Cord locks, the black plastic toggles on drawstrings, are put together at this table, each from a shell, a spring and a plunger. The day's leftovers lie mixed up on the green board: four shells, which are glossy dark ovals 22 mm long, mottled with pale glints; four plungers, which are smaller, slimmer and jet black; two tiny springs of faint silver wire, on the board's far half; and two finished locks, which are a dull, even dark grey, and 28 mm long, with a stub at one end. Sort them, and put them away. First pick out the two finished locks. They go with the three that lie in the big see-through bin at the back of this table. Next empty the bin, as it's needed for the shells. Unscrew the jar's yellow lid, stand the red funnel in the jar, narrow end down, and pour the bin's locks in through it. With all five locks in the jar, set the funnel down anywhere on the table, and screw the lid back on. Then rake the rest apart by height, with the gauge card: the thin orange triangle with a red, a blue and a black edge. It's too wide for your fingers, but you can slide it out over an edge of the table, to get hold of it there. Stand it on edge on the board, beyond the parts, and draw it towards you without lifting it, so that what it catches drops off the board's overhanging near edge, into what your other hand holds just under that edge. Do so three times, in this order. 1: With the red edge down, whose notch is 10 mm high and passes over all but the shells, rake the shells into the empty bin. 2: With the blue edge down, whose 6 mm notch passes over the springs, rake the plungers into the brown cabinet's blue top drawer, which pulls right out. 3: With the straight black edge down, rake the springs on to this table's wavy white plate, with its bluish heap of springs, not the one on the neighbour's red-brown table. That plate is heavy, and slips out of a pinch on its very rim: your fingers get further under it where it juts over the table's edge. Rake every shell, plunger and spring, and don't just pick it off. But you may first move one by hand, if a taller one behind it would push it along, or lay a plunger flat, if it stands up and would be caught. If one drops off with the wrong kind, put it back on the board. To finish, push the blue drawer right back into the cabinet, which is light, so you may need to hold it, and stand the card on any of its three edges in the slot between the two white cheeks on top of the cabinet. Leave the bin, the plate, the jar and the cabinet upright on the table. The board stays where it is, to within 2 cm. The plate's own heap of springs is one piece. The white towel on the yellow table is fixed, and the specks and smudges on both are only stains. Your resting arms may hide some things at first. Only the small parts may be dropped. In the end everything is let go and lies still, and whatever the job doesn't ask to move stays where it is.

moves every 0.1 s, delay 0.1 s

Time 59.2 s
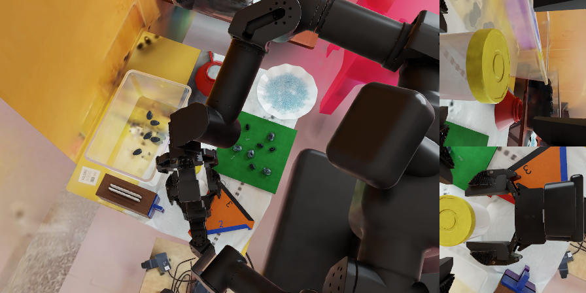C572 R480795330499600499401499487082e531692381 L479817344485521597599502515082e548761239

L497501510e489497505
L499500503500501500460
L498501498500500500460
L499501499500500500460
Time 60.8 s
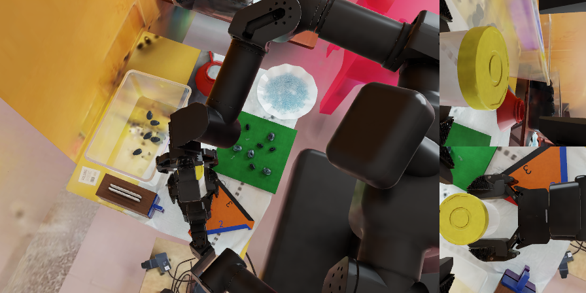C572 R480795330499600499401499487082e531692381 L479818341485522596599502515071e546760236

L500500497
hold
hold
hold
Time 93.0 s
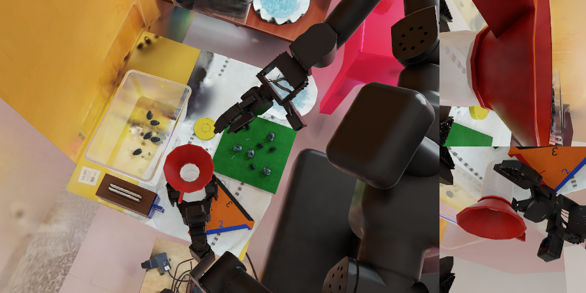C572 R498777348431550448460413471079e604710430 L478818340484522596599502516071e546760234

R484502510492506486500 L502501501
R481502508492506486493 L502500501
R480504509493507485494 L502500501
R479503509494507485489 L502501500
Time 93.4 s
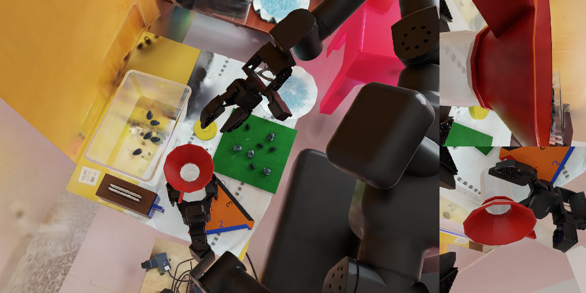C572 R492779351439558446438422487072e599710429 L478818340484522596599502516071e546760234

R479504510494508485492
R478504510494508485489e481512494 Le495498498
R479505510494508484492e480513493 Le495498498
R479505510494508484489
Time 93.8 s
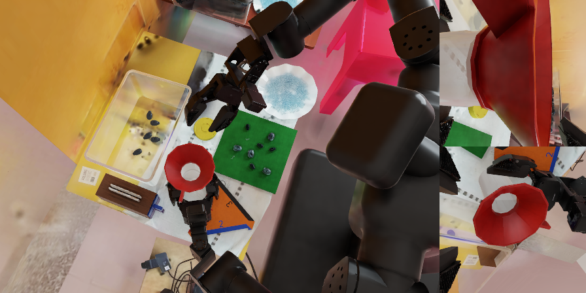C572 R485781354448567446421439501061e591714427 L479818340485522596599502515071e545760234

R479505510494508484492
R478504510494508485489
R479505511494508485492
R479506510494509484489
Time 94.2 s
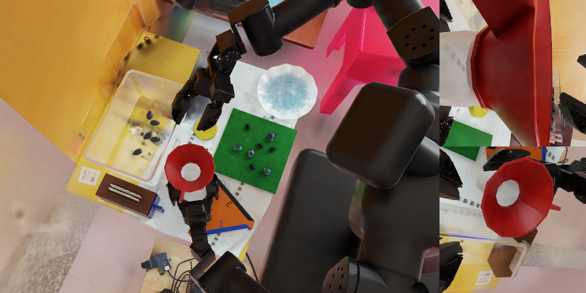C572 R477783356460573444409461515049e581717424 L479818340485522596599502515071e545759234

R480505508495509486492
R486503505497506492495
R490504502498505495491
R492505499498505495493
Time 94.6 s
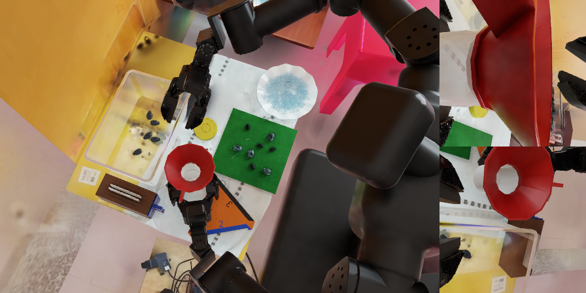C572 R471785359467575443406478526040e573719420 L479818340485522596599502515071e545759234

R493504496498504496494
R493504498498503497500
R494504498498503497500
R494504498498504497500
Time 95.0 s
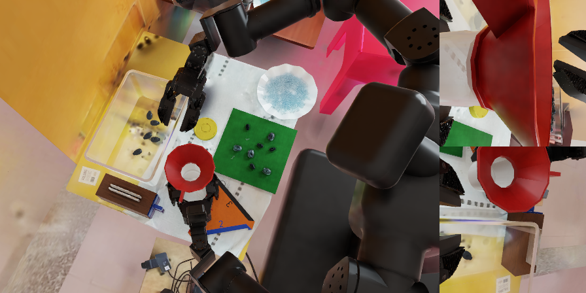C572 R468787357468575443406484532034e569720417 L479818340485522596599502515071e545759234

R494504497499504497500
R496503499499503498500
R498501499
hold
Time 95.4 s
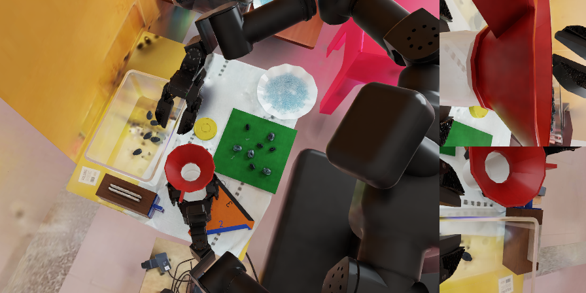C572 R467788356468575443407488536034e567721416 L479818340485522596599502515071e545759234

hold
hold
R499512500
R497523499500499500500
R498527497
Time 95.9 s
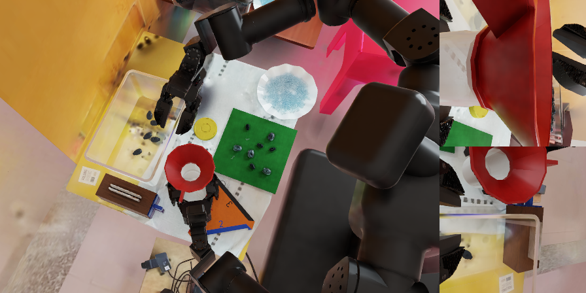C572 R465790356467575442408487536034e567722415 L479818340485522596599502515071e545759234

R499523496
R498518496
R499511498
R500509498
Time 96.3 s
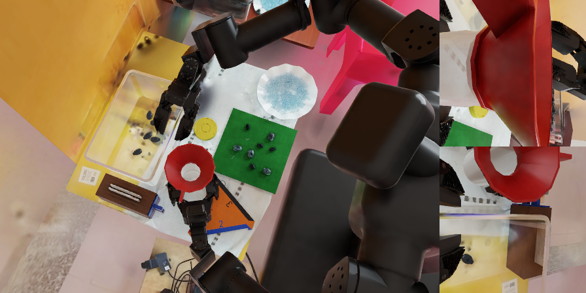C572 R464798355468575442407488535034e565725412 L479818340485522596599502515071e545759234

R499509498
R500510497
R500510498
R500510498
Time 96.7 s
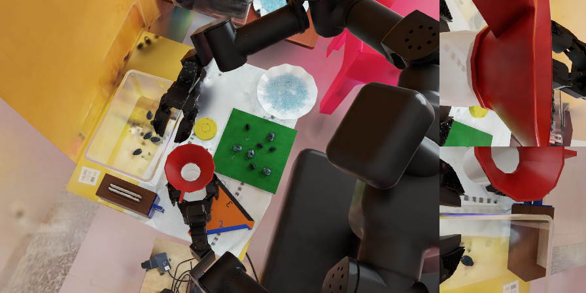C572 R464800354468575442407488536034e564727410 L479818340485522596599502515071e545759234

R500509498
R500508498
R500505499501500499466
R501503499501500499466
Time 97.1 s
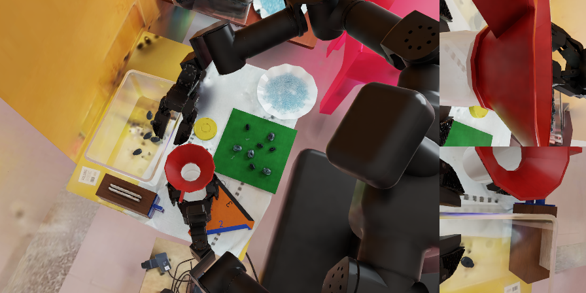C572 R463803353468575442407488536029e563728409 L479818340485522596599502515071e545759234

R501502500500500500476
R501501500500499500494
hold
hold
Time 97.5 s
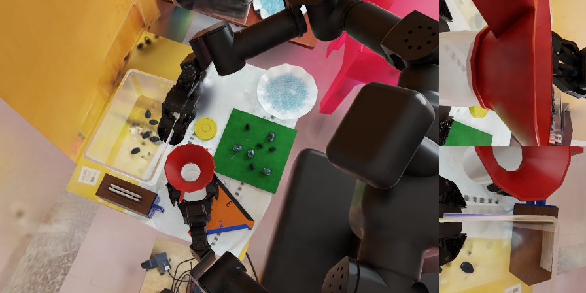C572 R463803353468575442407488536004e563727409 L479818340485522596599502515071e545759234

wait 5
R498478504
R497454508
R493437507
R492433503500500503496
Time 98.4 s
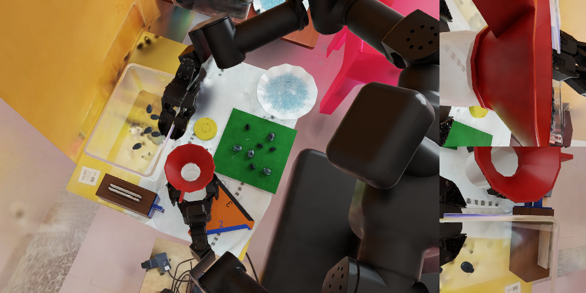C572 R464794355470577443407490535004e564723412 L479818340485522596599502515071e545759234

R499438504503495505496
R502440507506491507496
R504452510509489509496e508483512
R506462509510488510496e509488510
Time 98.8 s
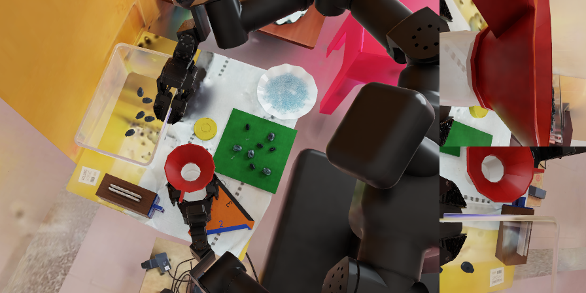C572 R465772358471579446405482526004e565714418 L479818340485522596599502515071e545759234

R509471507509487510496
R508473507510487510496
R508476508510487509496
R508477507510486509496
